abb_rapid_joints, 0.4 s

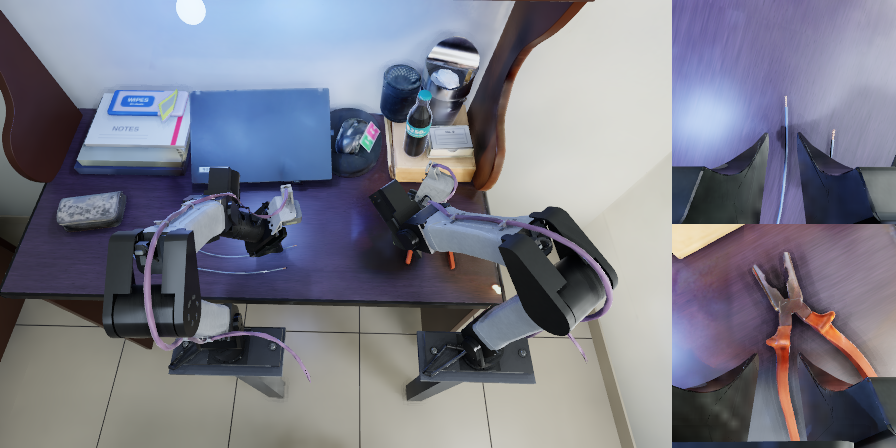R joints 39 87 38 -17 43 57, 279 -148 38, 66 -35 -66, -47 -88 0, 36. L joints 2 79 33 -30 41 69, 228 171 30, 21 -65 -73, -95 -30 0, 27. Camera -162 29 858, 47 1 -88, 3 -100 0
T_ROB_R: MoveAbsJ [38.8,86.6,37.8,-17.2,43.4,57.1], vmax, fine, tool0;
T_ROB_R: g_MoveTo 35.7;
T_ROB_L: MoveAbsJ [1.9,78.8,32.9,-29.9,41.3,69.4], vmax, fine, tool0;
T_ROB_L: g_MoveTo 26.5;

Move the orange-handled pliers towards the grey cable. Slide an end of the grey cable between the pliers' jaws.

T_ROB_R: MoveAbsJ [38.3,88.6,36.9,-15.0,42.6,56.9], vmax, fine, tool0;
T_ROB_R: g_MoveTo 35.0;
T_ROB_L: MoveAbsJ [1.9,80.7,31.3,-27.1,40.7,68.3], vmax, fine, tool0;
